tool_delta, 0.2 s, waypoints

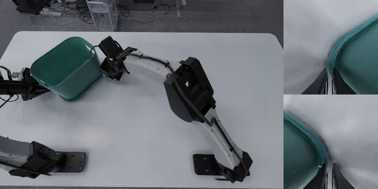R -181 536 342, -58 79 20, 74 61 -27, 10. L -445 531 259, 49 79 36, 66 -61 45, 10. Camera 555, 0 92 39, 100 0 0

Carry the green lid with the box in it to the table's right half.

R500499505501501500499 L497494508500499498501
